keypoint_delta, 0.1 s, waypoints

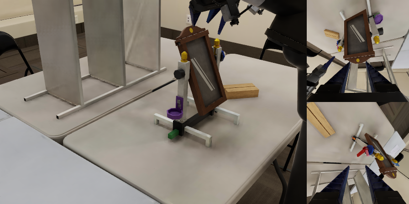R 250 337 1256, -29 90 -34, -17 -39 -90, 51. L 150 255 1054, -14 87 47, -89 10 -45, 51. Camera 640, 0 45 89, 100 0 0

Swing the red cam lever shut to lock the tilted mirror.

R499500500502502504500499496 L500495497496498501504498503
